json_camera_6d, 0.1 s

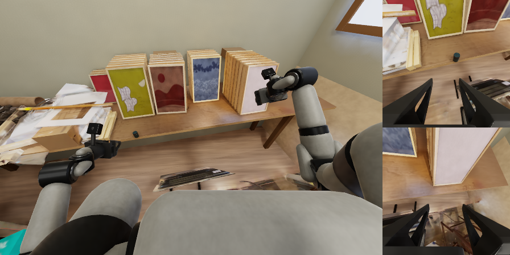R 363 -143 604, 19 2 98, 96 -20 -18, 71. L -365 73 568, 4 -19 98, 100 4 -3, 56. Base. Camera 547, 0 -70 -71
{"right": {"position": [0.363, -0.143, 0.604], "rotation": [-0.196, -0.979, 0.053, 0.963, -0.202, -0.179], "gripper": 0.071}, "left": {"position": [-0.365, 0.073, 0.568], "rotation": [0.031, -0.980, -0.195, 0.999, 0.038, -0.030], "gripper": 0.056}, "base": [0.000, 0.000, 0.000]}

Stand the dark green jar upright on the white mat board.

{"right": {"position": [0.362, -0.143, 0.604], "rotation": [-0.196, -0.979, 0.052, 0.963, -0.202, -0.179], "gripper": 0.072}, "left": {"position": [-0.365, 0.073, 0.568], "rotation": [0.031, -0.980, -0.195, 0.999, 0.037, -0.029], "gripper": 0.056}, "base": [0.009, -0.005, -0.002]}
